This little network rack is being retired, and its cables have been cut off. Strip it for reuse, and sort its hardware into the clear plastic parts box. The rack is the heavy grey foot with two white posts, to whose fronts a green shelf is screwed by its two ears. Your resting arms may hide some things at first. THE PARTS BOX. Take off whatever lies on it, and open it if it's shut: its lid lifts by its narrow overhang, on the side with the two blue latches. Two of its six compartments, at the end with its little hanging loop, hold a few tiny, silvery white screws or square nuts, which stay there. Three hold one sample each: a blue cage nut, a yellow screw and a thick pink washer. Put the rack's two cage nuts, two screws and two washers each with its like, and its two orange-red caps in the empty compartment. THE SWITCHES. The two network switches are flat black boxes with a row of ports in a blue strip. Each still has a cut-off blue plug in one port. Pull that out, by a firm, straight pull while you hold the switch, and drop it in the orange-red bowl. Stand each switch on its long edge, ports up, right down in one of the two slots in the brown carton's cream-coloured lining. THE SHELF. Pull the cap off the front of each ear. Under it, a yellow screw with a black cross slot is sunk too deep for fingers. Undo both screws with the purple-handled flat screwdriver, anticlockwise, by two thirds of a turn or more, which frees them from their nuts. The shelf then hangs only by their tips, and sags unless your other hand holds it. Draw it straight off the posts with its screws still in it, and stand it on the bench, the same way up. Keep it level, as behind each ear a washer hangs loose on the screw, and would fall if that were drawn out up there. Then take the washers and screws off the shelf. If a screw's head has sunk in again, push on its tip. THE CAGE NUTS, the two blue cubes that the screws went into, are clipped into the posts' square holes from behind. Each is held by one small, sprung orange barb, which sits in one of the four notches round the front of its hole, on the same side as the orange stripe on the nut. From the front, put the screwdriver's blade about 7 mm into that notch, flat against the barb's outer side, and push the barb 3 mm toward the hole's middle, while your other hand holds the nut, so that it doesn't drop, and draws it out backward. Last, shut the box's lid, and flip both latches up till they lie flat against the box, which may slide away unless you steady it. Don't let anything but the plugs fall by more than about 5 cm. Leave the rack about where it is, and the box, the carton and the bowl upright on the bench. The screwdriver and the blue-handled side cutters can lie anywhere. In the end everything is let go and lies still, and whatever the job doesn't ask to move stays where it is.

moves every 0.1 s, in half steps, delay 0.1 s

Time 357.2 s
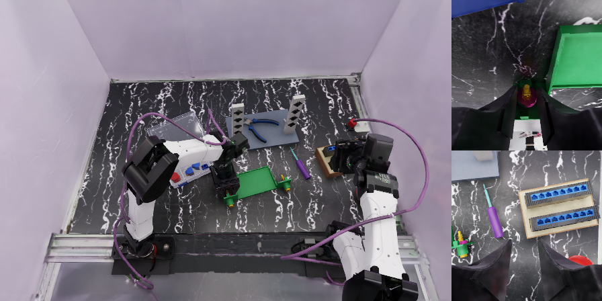C559 R586696359495561579600499507036 L497731339505599488596499526025

L500498496498500501491
hold
hold
hold
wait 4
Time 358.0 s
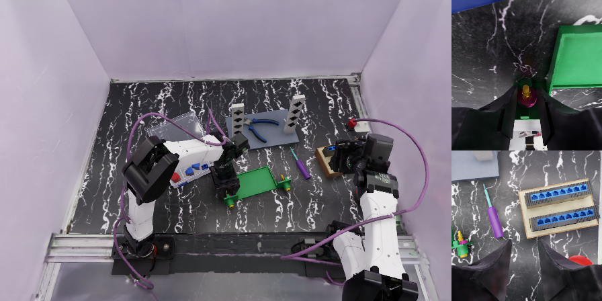C559 R586696359495561579600499507036 L497731339504599488596499526025

hold
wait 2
L499498510
L496498519
L494498528
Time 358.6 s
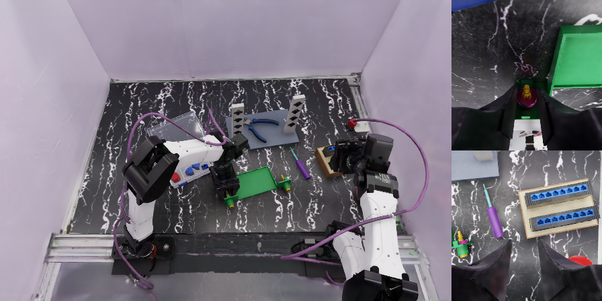C559 R586696359495561579600499507036 L497731339504599487596500526025

L494498535
L491496541
L489496547
L489496547505502497490
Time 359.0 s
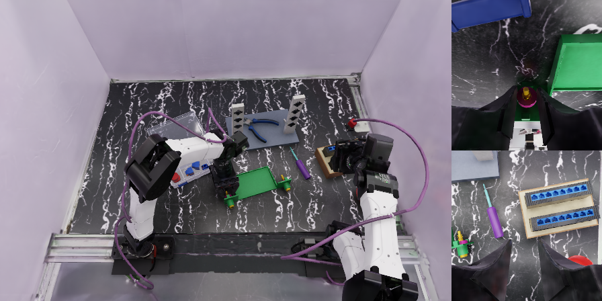C559 R586696359495561579600499507036 L496731340503599485596501527025

L491496546505502497490
L491496546506502498490
L488496545506502498490
L491496539506502498490
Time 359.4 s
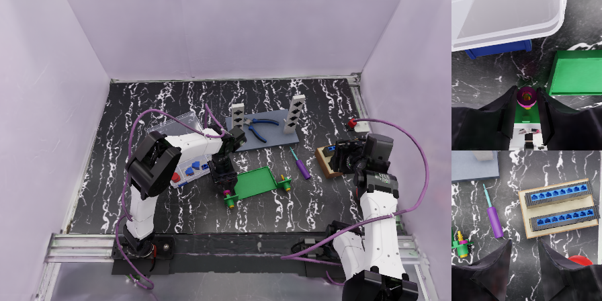C559 R586696359495561579600499507036 L495731344503599485596501527025

L486496530506502498490
L482496523506502498490
L481496522506502498490
L477496519506502498490
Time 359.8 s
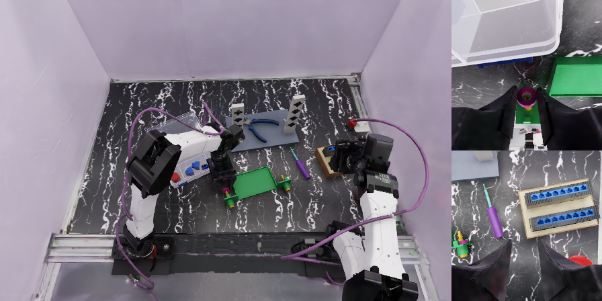C559 R586696359495561579600499507036 L494731346503599485596501527025

L473496517506502498490
L473496513506502498490
L477494512508502497490
L485490514510502496490
